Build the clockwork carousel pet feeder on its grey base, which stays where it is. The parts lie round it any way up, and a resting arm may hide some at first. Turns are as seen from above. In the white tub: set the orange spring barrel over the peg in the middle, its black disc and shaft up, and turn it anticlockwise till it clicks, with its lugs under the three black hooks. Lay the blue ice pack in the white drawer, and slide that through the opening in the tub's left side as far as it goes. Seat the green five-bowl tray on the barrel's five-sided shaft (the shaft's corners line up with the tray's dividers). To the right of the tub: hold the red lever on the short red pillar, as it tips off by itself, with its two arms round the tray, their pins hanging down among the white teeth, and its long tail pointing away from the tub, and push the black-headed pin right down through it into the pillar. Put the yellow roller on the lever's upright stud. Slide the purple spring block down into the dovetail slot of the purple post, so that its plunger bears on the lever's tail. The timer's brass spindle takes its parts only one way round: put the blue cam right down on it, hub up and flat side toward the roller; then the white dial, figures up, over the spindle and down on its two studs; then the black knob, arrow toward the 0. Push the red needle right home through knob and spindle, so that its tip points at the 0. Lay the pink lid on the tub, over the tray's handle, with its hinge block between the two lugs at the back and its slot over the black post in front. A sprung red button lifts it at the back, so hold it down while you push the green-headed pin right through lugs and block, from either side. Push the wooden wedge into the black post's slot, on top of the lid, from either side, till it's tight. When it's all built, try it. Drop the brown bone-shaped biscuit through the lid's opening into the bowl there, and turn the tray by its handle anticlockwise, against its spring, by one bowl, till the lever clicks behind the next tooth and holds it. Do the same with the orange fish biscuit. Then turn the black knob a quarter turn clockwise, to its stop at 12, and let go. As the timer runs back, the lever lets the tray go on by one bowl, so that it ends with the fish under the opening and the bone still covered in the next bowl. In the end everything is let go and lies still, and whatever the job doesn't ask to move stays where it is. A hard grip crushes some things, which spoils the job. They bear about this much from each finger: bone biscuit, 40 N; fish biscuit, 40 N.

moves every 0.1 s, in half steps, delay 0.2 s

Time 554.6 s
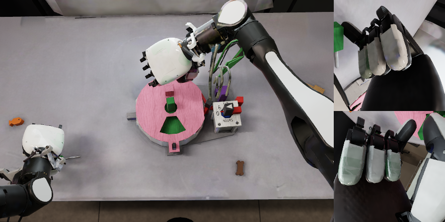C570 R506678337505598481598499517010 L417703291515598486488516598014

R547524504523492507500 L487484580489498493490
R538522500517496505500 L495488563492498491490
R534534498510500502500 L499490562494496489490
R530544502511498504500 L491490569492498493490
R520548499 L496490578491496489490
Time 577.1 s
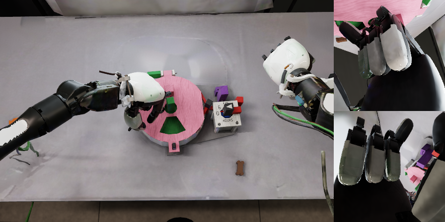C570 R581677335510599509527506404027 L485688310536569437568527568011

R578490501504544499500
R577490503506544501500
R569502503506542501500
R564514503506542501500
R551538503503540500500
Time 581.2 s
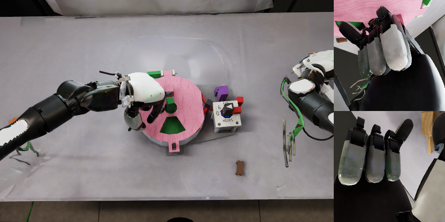C570 R613708342520598498448509415028 L485689310536569437568527568010

R500520500
R499516498
R499510498
R497506500
R497504500500498500470
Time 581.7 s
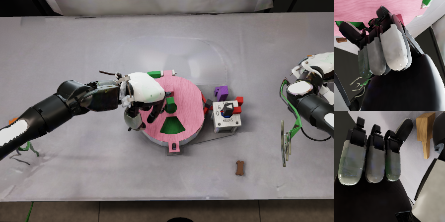C570 R614711342520598498448509415028 L485689310536569437568527568010

R497504500500498500470
R499504498499498498483
R499502498499500498490
R499504498500500500490
R497504500500500500490
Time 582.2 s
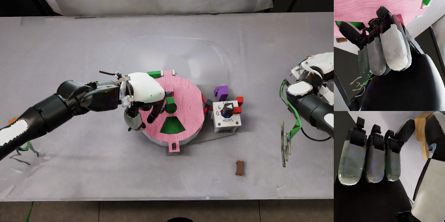C570 R614711342520598499448509415014 L485689310536569437568527568010

hold
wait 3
R499486498 L500506500
R500468500 L502514499502502499500
R491452495501498502490 L500522497
R487440490504496499490 L500524497
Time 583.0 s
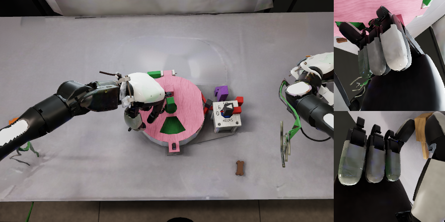C570 R612710341520598497449507414014 L485690310535570437569526568010

R476444476504494499490 L499520498
R461452464504492499490 L500516500
R464464468502492499490 L500510500
R461470467502492499490 L501506502
R456470464503490500490 L500506503
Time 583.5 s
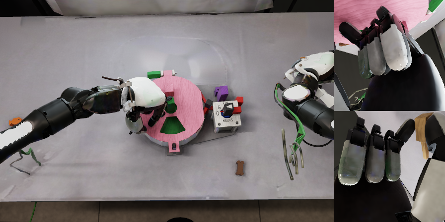C570 R603701336519598499455508411014 L485694309535569437569526567010

R449470459503488500490 L500506503
R469478474503494500490 L500506500
R469478474502494499490 L500504500
R462472466503492497490 L500504500
R449470459503488497490 L500504500
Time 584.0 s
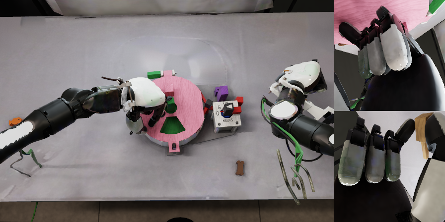C570 R593697328519598500462508408014 L486694309536568437569526568010

R466480474502492499490 L500504500
R466480474503492500490 L498504501
R461474467504492499490
R447470460503490500490
R464480475503492500490
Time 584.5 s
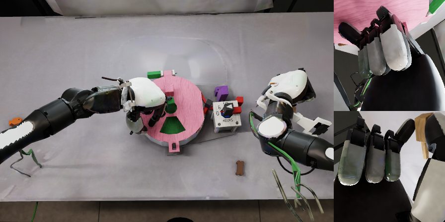C570 R583694320520598502469508405014 L486694309536569437569526568010

R464480478503492500490
R459476469502492499490
R443474461503488500490
R457482473503492500490
R456484474503490500490
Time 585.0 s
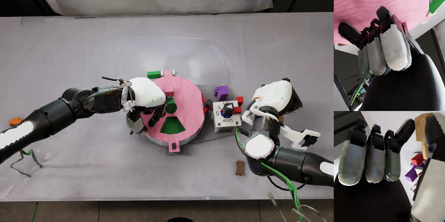C570 R570689311519598504478508403014 L486694309536569437569526568009

R448482470503488500490
R438480465501486502490
R429488470501486502490
R426496475503484500490
R428500481503484500490
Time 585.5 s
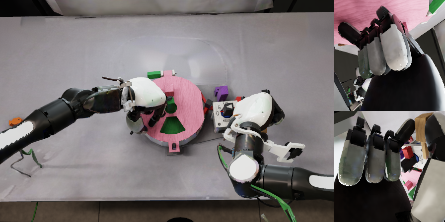C570 R558687304519598506488508401014 L486694309536569437569526568009

R426508485501484502490
R424514489500486500490
R424518492500484500490
R428516494501486502490
R442512495503490500490
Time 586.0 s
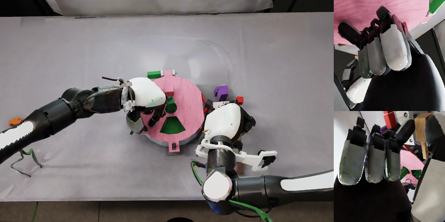C570 R541689300518598508501508400014 L486694309536569437569526568009

R453508496503492500490
R462506497
R476502502
R481500502503498500490
R485498504
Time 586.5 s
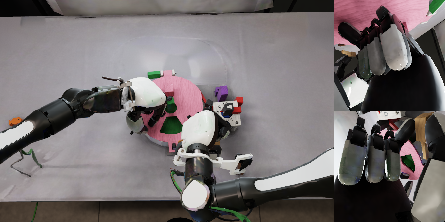C570 R530692298517598509508508401014 L486694309536569437569526568009

R484496505
R485496504
R484494505
R489494506503500500490
R492496506
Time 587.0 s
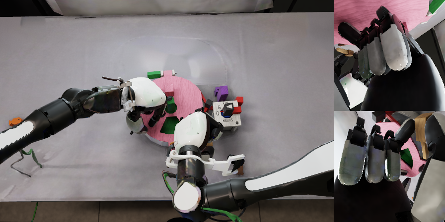C570 R526693298517598510509508401014 L486694309536569437569526568009

R494496505
R497496505
R499494506
R502494506
R503494507
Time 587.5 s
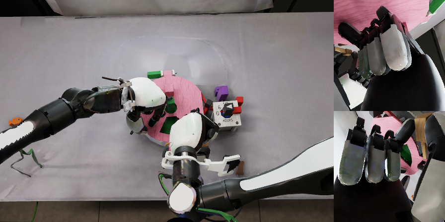C570 R524693297517598510510508401014 L486694309536569437569526568009

R505494506
R504494505
R504494505
R503496503
hold
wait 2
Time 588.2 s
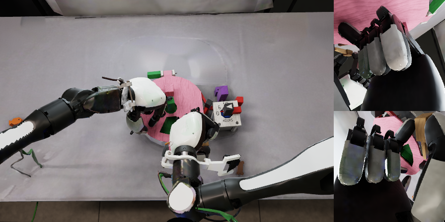C570 R524692298517598510509509401014 L486694309536569437569526568009

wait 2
R496502501
R491502502499502498490
R486504501
R480504501500502500490
R483504498
R486504498
R490504498
R493502498
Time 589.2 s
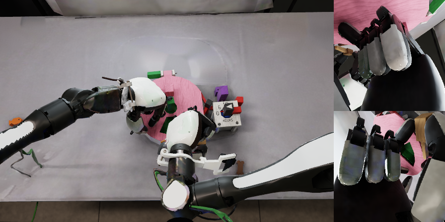C570 R522693299518598511507510401014 L486694309536569437569526568009

R496502498
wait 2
R499500496
R499500496497498503490
R500500497498496504490
R502498499498496504490
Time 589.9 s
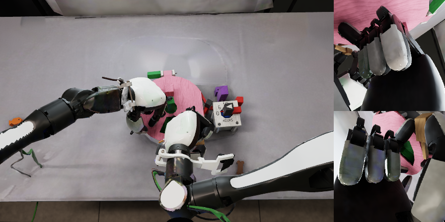C570 R521693298518598510507509401014 L486694309536569437569526568009

R503500500
hold
hold
hold
R497500500
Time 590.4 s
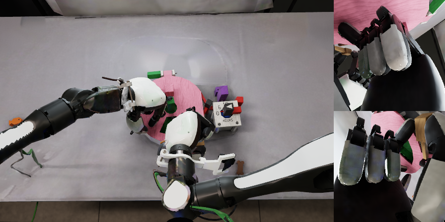C570 R521693298516598510509508401014 L486694309536569437569526568009

R494500499
R489500499
R486500498
R483502498
R483502498
R486500498
R486500498
R492500499
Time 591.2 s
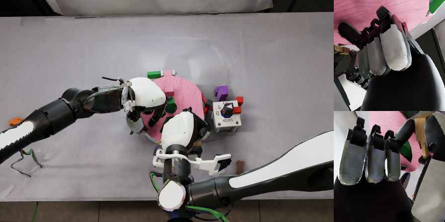C570 R518693298516598509509508401014 L486694309536569437569526568009

R496500501
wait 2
R494500499
R492500499
R486500498
R483500498
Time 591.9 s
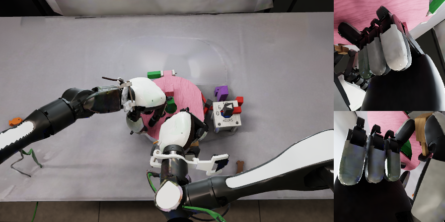C570 R517693298516598509509508401014 L486694309536569437569526568009

R486500498
R486500498
R486500498
R486500498
R486500498
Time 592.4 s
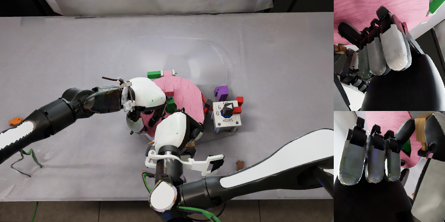C570 R514694297516598509509508401014 L486694309536569437569526568009

R489500499
R489500499
R489500499
R490500500
R492500499
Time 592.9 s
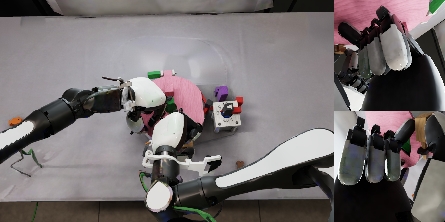C570 R514693297517598509508508401014 L486694309536569437569526568009

R492500499
R492500499
R492500499
R492500499
R492500499
R494500499
R494500499
R494500499
R496500501
R496500501
R496500501
R496500501
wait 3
R494500499
R494500499
R492500499
R490500500
R492500499
R492500499
R492500499
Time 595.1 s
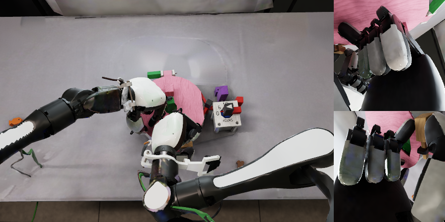C570 R514693297518598509507507401014 L486694309536569437569526568009

R492500499
R492500499
R492500499
R492500499
R492500499
R493500501
R493500501
R493500501
R493500501
R493500501
R503502500
R510502500
R510502500501498502522
R508502501500500500522
R508502501499500498517
R527500499498506491510
R540500499501510489507
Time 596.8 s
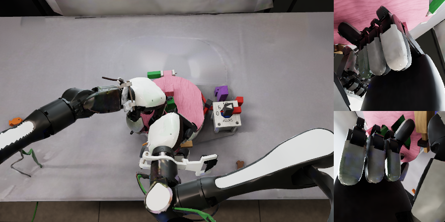C570 R508694297510599510513509401022 L486694309536569437569526568009

R541500500501512489506
R533502499498508491505
R518502501499504496505
R511488501
R504474499
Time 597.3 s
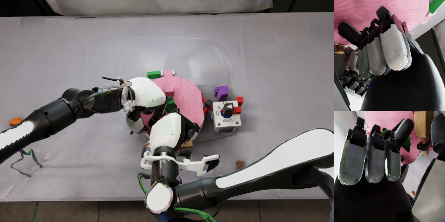C570 R512694297515598510510508401025 L486694309536569437569526568009

R500460500
R500454500499498498500
R507462499495490497505
R512472498490482498505
R520486497486474498506
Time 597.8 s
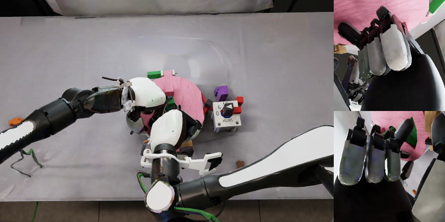C570 R513686297517598508513506401025 L486694309536569437569526568009

R529494495485468497505
R537498496485466497506
R542498495483466498506
R546498494483464498506
R548500492484466500506
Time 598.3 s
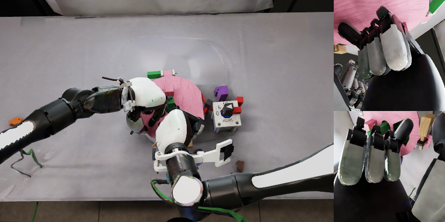C570 R518685295519598501538494408027 L486694309536569437569526568009

R552500491487466503506
R554500490489466506505
R561502487489466509505
R564502487490466510505
R570500488494468512500
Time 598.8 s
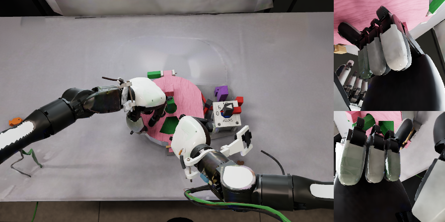C570 R528685293519598497570484430029 L486694309536569437569526568009

R575498491497470515500
R576498490500472516500
R576496493503474516500
R570510495504470512500
R561522492502472512500
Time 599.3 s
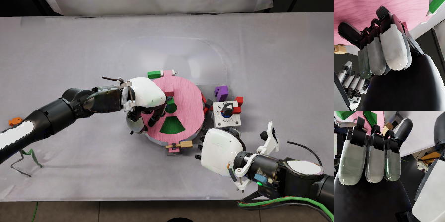C570 R541685289507600500590494456029 L486694309536569437569526568009

R548540492501476507500
R533548494498482504500
R521550494495486504500
R511540494495488504500
R508532494495490504500
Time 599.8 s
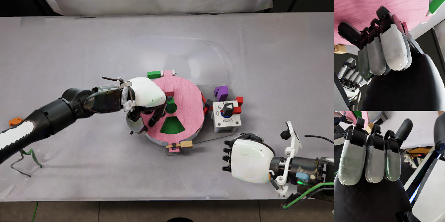C570 R552693288502600503597499474029 L486694309536569437569526568009

R505526496497492503500
R505522496498494501500
R502520496498494501500
R502518496
R503516497498496501500
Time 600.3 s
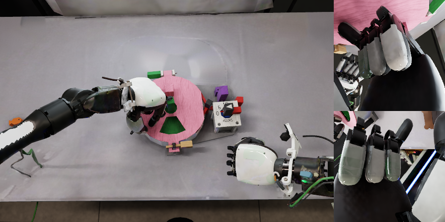C570 R554699287500600501598500480029 L486694309536569437569526568009

R502516496498494501500
R503514497
R499508498
R499504498
hold
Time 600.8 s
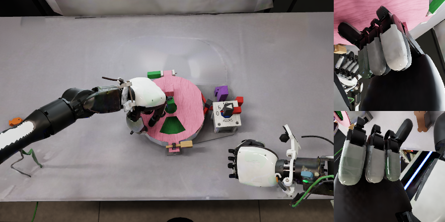C570 R555702287500600501599500483029 L486694309536569437569526568009

hold
R486508496 L500484500
R472514491500496500500 L499470498
R468524489 L493454501503504500500
R467528488 L487442503502504496500
R478536489 L471444505503510495500
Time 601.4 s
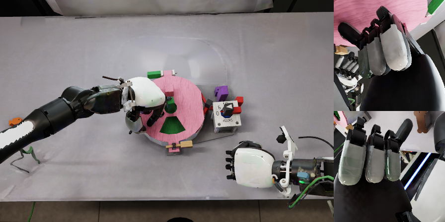C570 R552704286501600501599500485030 L484693309532570436569528566009

R486538488498498501500 L451450506505516496500
R492532491 L438458503506522495500
R496526495 L431464507508524494500
R499516498 L451470503501512492500
R499508498 L453470502504512492500
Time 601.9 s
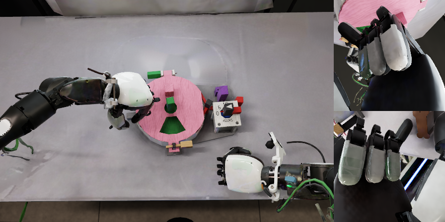C570 R549711284500600501599500487030 L471685310516576438583524551009

R499504498 L443470505509522492500
R499504498 L457472501504516492500
R499504498 L450472505505516493500
R499504498 L444472504508522494500
L457474501505516493500
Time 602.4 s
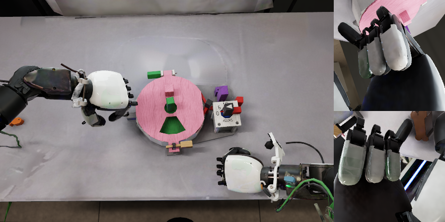C570 R549711284500600501599500487030 L459682310506580440590522538009

R499504498 L460476501505512493500
L466476502505514493500
L470476501502512493500
L477478503502508493500
L487482503502506493500
